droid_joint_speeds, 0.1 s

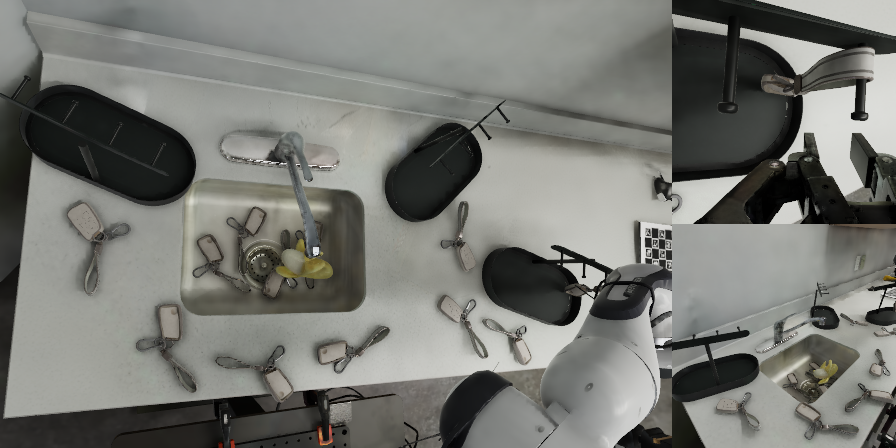R joints -25 58 -54 -80 56 140 104, 367 -750 302, 13 -45 -88, -27 -87 40, 30. Camera 441 204 1018, 15 -36 -92, -4 -93 36

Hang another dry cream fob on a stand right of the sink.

[0.51, -0.18, -0.31, -0.65, -0.44, 0.22, -0.44, 0.66]
